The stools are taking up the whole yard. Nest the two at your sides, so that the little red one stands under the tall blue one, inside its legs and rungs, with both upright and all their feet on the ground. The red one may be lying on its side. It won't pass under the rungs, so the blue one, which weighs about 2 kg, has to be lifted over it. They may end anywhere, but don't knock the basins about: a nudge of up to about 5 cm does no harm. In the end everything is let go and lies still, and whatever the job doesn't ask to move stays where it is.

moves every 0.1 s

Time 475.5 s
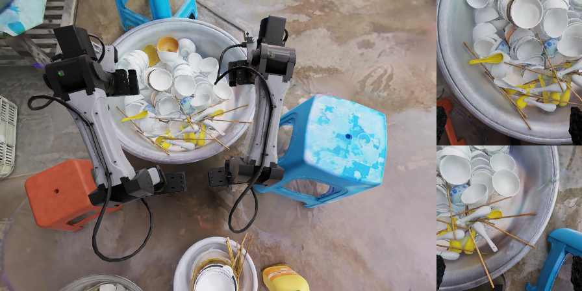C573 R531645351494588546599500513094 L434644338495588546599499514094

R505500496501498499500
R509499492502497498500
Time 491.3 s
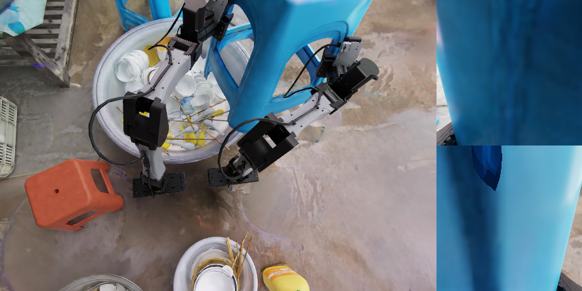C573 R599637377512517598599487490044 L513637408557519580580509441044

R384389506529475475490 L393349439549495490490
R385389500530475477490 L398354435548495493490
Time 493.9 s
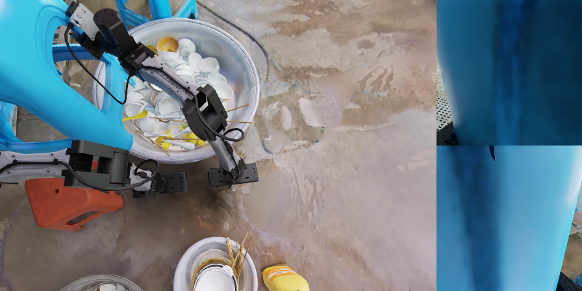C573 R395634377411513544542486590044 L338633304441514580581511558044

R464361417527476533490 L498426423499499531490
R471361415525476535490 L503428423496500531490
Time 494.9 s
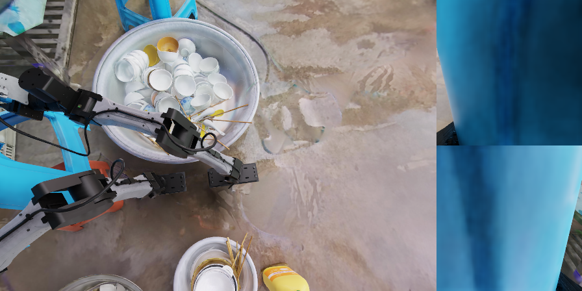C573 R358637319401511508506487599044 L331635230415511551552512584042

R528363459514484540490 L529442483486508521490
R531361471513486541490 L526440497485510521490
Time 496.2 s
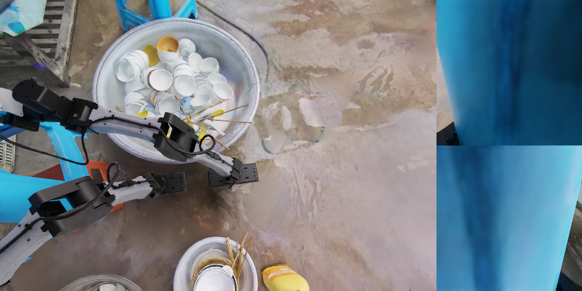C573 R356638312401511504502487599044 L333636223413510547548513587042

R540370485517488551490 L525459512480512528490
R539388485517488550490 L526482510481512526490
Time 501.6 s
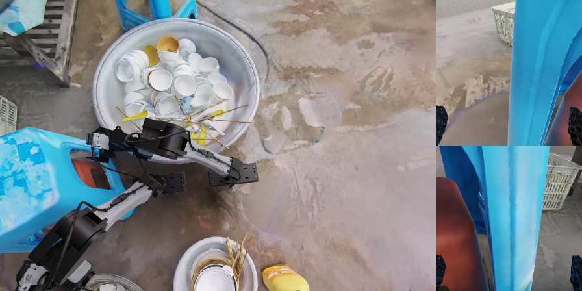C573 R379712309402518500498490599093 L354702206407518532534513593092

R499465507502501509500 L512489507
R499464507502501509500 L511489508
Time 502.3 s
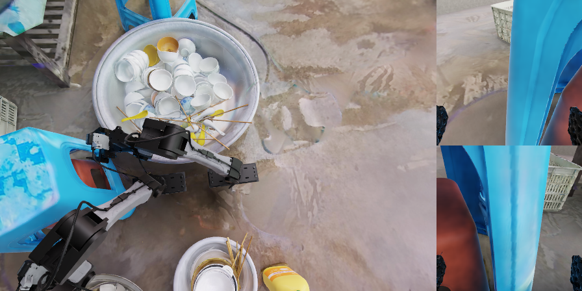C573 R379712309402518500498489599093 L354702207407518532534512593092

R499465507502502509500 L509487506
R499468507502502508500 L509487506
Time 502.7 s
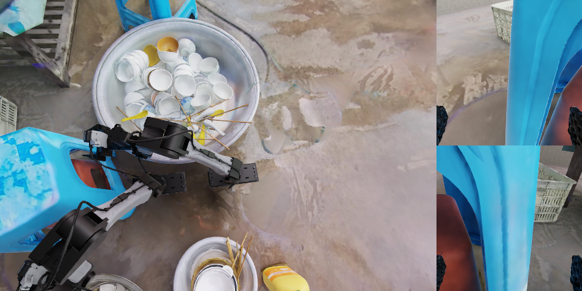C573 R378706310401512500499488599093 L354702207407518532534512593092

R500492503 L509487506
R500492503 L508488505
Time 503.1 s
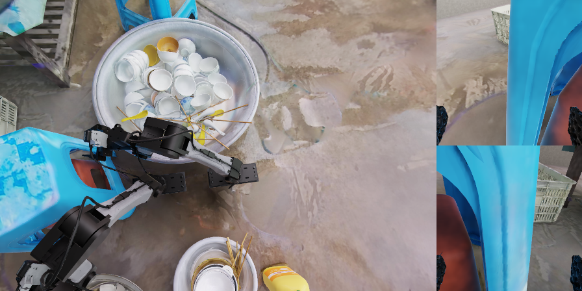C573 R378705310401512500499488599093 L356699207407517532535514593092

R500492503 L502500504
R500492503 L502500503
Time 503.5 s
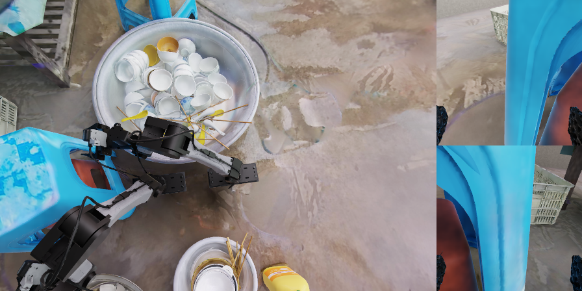C573 R378703310401511501499488599093 L356699208407517533535513593092

R501500501 L501500503
L501500503
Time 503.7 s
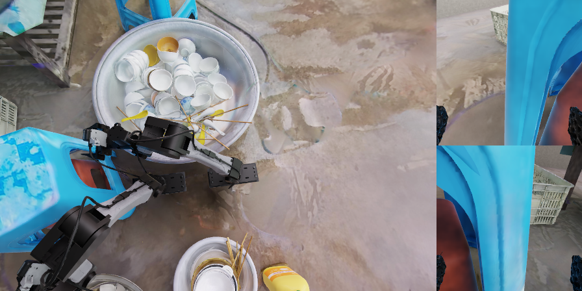C573 R378703310401511501499488599093 L356699208407517533535513593092

L502500503
L502500503
L501500503
L501500502
L501499502
L501499502
L501499502
L501499502
L501499502
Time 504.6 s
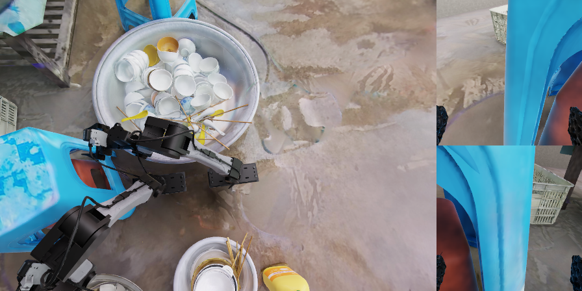C573 R378704310401511501499488599093 L356699208407517533535513593092

L501499502
hold
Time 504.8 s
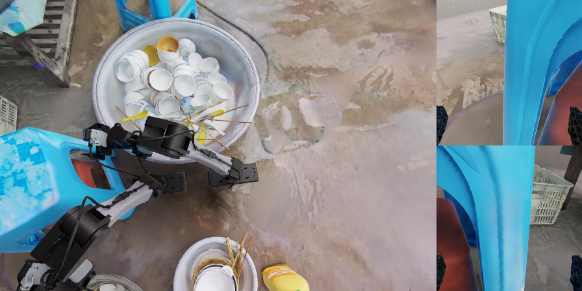C573 R378704310401511501499488599093 L356699208407517533536513593092

hold
hold
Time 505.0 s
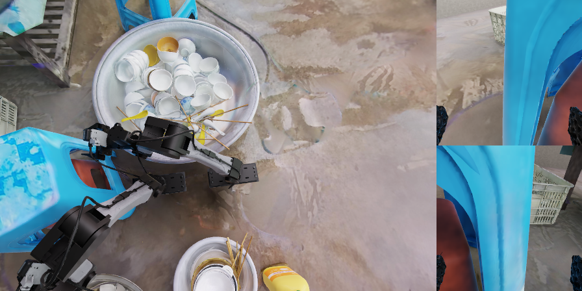C573 R378703310401511501499488599093 L356699208407517534536513592092

hold
hold
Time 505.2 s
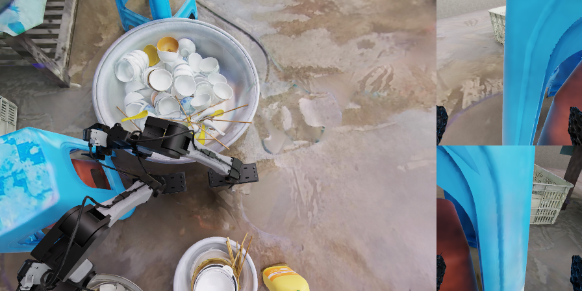C573 R378703310401511501499488599093 L356699208407517534536513592092

done
